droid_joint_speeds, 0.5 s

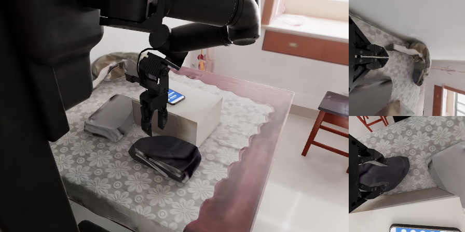R joints 104 -136 -67 -125 -96 63 -37, 200 -152 116, 0 0 -100, 96 -29 0, 52. L joints 50 23 1 -135 29 22 25, 292 286 155, 78 11 -62, 14 -99 0, 3. Camera -463 -568 749, 72 37 -59, 46 -89 1

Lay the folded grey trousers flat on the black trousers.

[0.11, -0.31, -0.12, 0.29, -0.72, -0.32, -0.60, 0.49, 0.00, 0.00, 0.00, 0.00, 0.00, 0.00, 0.00, 0.96]
